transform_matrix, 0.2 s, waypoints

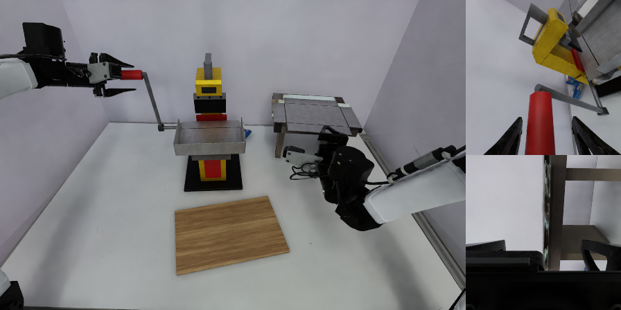R 430 -245 186, 100 -10 -2, -2 -1 -100, 95. L 525 290 325, 50 -82 -26, -50 -3 -86, 57. Camera -85 3 589, 75 0 -66, 1 -100 1
right matrix: -0.096 -0.020 0.995 0.430 -0.995 -0.011 -0.096 -0.245 0.013 -1.000 -0.018 0.186; gripper: 0.095
left matrix: -0.704 -0.501 0.503 0.525 -0.566 -0.033 -0.824 0.290 0.430 -0.865 -0.260 0.325; gripper: 0.057

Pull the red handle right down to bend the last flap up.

right matrix: -0.096 -0.020 0.995 0.430 -0.995 -0.011 -0.096 -0.245 0.013 -1.000 -0.018 0.187
left matrix: -0.704 -0.502 0.503 0.524 -0.565 -0.033 -0.824 0.290 0.431 -0.864 -0.261 0.326; gripper: 0.016
